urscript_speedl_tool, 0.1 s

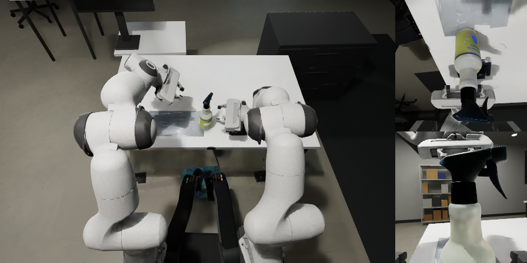R 122 973 773, -99 4 13, 13 2 99, 78. L -75 838 792, 77 63 -9, 12 -1 99, 42. Camera 1122, 1 83 56, 100 -1 0

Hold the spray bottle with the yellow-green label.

speedl(in_tool([0.000, 0.000, 0.000, 0.00, 0.00, 0.00]), a=5) # right
rq_move(0) # right
speedl(in_tool([0.000, 0.000, 0.000, 0.00, 0.00, 0.00]), a=5) # left
rq_move(116) # left
